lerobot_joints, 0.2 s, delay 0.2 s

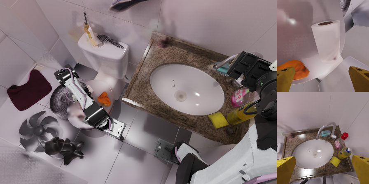R joints -12 74 127 -92 -3 -3, 229 -229 463, 77 -11 -63, -14 -99 0, 94. L joints 64 188 90 30 5 -81, 188 538 -384, 25 29 -92, 54 75 38, 90. Camera -68 -25 814, 33 15 -93, 40 -92 0
{"right_j1.pos": -12.1, "right_j2.pos": 74.1, "right_j3.pos": 127.1, "right_j4.pos": -92.1, "right_j5.pos": -3.4, "right_j6.pos": -2.6, "right_grip.pos": 100, "left_j1.pos": 64.1, "left_j2.pos": 188.2, "left_j3.pos": 90.1, "left_j4.pos": 30.3, "left_j5.pos": 5.2, "left_j6.pos": -81.3, "left_grip.pos": 96}

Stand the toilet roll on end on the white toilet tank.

{"right_j1.pos": -12.2, "right_j2.pos": 74.1, "right_j3.pos": 127.1, "right_j4.pos": -92.1, "right_j5.pos": -3.4, "right_j6.pos": -2.6, "right_grip.pos": 100, "left_j1.pos": 65.8, "left_j2.pos": 186.6, "left_j3.pos": 90.5, "left_j4.pos": 27.3, "left_j5.pos": 6.3, "left_j6.pos": -88.9, "left_grip.pos": 100}
